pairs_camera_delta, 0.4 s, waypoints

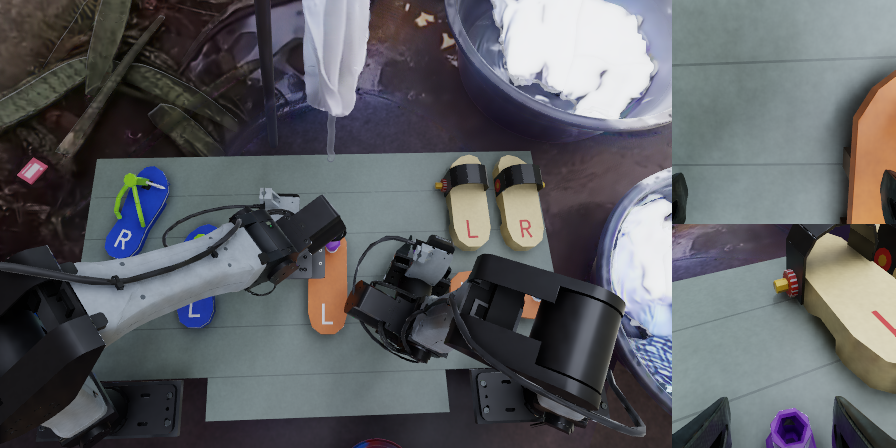R 159 43 788, 28 -69 66, 94 33 -6, 51. L -94 56 738, -8 7 99, 100 1 8, 97. Camera 883, 2 -31 -95

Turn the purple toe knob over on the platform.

R: position x=+5 y=+2 z=+8 rotation rx=-0.8 ry=+1.5 rz=-0.6 grip=-1 | L: position x=+0 y=+0 z=+0 grip=+1
